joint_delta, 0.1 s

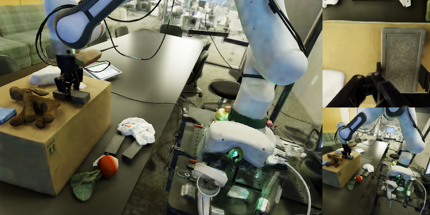R joints 9 35 0 -99 -1 133 4, 650 104 283, -3 1 -100, -9 100 1, 53. Camera 190 656 678, 16 -84 -52, -95 -27 15

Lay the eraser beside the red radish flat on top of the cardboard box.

R500522497522496513499460
